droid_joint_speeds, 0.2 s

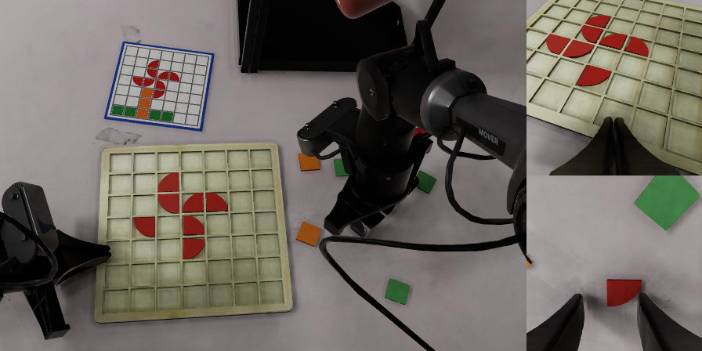R joints 20 116 -70 -1 57 -22, 302 -209 19, -13 -10 -99, 67 -74 -1, 38. L joints -5 119 -22 64 -59 -7, 251 111 15, 30 -78 -55, -93 -37 2, 0. Camera 5 -1 702, 45 -10 -89, -3 -99 10

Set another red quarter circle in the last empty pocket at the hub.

[-0.01, -0.01, 0.02, 0.01, -0.03, -0.04, 0.62, 0.00, 0.00, 0.00, 0.00, 0.00, 0.00, 1.00]
